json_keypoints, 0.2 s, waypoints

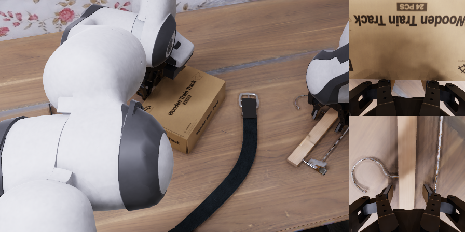R 540 -399 22, -1 0 -100, -81 -58 1, 51. L 719 -2 43, 4 5 -100, -73 69 0, 45. Camera 20 115 871, 58 -14 -80, -24 -97 0
{"right": {"points": [540.6, -398.4, 142.1, 568.8, -377.8, 21.8, 510.7, -419.3, 22.3]}, "left": {"points": [714.8, -7.8, 162.8, 695.9, 20.2, 43.2, 743.0, -24.5, 42.9]}}

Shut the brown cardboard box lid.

{"right": {"points": [540.7, -398.2, 142.1, 568.8, -377.7, 21.8, 510.8, -419.2, 22.3]}, "left": {"points": [706.1, -5.7, 172.8, 684.8, 19.2, 52.9, 732.2, -25.7, 52.9]}}
